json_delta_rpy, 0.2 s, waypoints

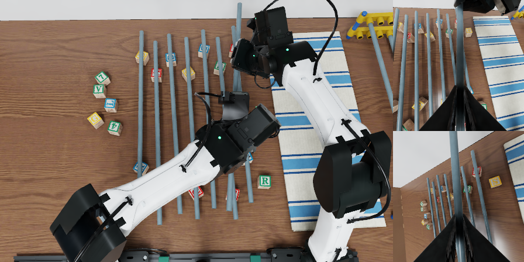R 492 -77 182, 49 37 -79, -9 -88 -47, 12. L 311 -59 180, 60 -13 -79, -10 -99 8, 12. Camera 17 31 925, 35 0 -94, -1 -100 0

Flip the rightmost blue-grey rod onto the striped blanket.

{"right": {"position": {"x": 11.3, "y": 7.8, "z": -15.1}, "rotation": {"roll": 2.5, "pitch": 9.3, "yaw": -1.9}, "grip": 0.00}, "left": {"position": {"x": 10.3, "y": 9.5, "z": 16.3}, "rotation": {"roll": -0.6, "pitch": 10.8, "yaw": -2.4}, "grip": 0.00}}
